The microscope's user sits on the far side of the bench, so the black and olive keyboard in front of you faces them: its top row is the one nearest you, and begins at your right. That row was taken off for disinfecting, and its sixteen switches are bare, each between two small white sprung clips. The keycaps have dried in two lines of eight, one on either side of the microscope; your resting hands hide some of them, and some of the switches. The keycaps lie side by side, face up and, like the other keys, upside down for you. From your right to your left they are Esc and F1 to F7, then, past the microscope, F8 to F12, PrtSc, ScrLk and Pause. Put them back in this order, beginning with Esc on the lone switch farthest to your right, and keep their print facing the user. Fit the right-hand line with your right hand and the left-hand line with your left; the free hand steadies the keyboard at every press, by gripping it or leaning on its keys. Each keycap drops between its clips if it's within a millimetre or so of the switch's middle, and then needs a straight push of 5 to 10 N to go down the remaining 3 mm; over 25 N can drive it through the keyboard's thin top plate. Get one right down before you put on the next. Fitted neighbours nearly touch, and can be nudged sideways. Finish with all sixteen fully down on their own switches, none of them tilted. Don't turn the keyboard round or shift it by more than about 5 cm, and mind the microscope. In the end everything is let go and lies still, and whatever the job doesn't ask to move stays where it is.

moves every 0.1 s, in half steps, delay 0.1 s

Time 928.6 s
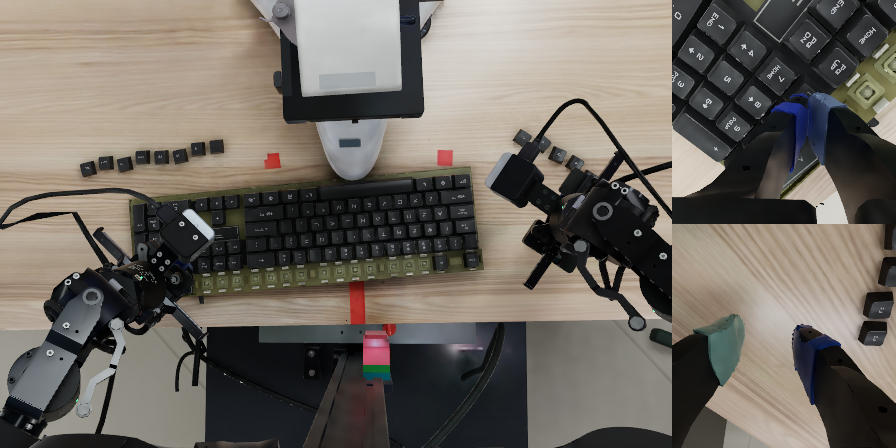C586 R559702263505599511562488577026e584624220 L447707250518596519570501428000e419631195

R559500530512540497500
R557502531511538495500
R538502520508524497500
R528506517504512499500
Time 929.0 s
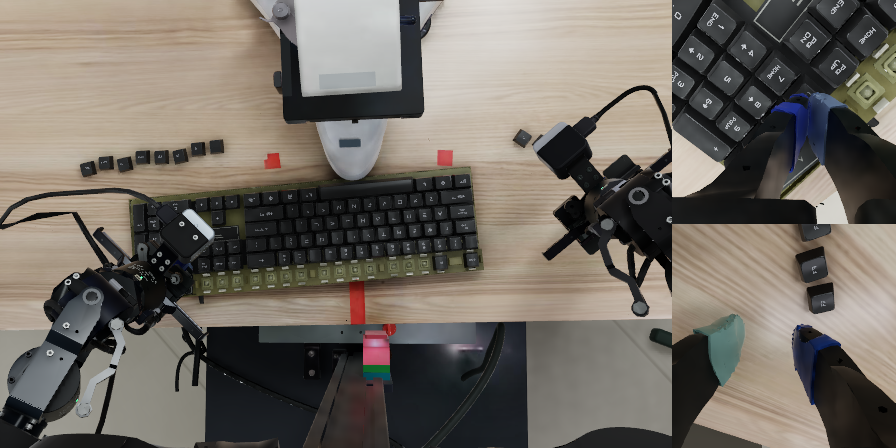C586 R569703268511598515578482560026e585624220 L447707250518596519570501428000e419631195

R526508516503506501500
R528508517502506499500
R518506519
R514504517503504501500
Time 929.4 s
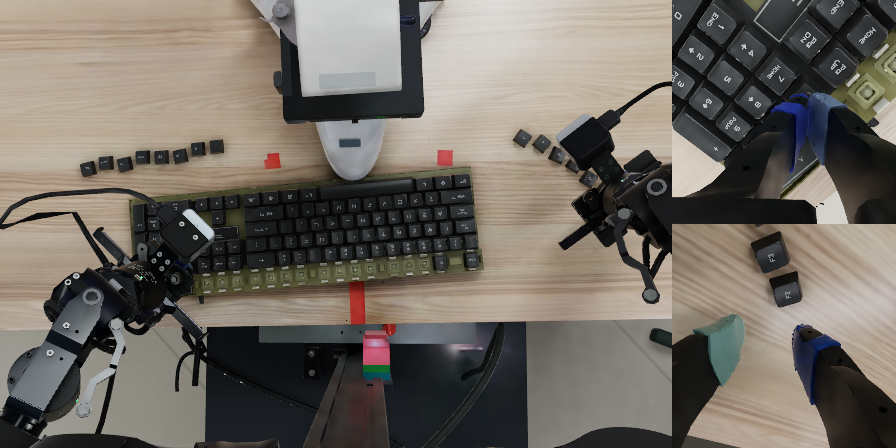C586 R574705270512598515580482558026e585624220 L447707250518596519570501428000e419631195

R512504514
R505500511
R500504510501496502500
R497508509498490501500
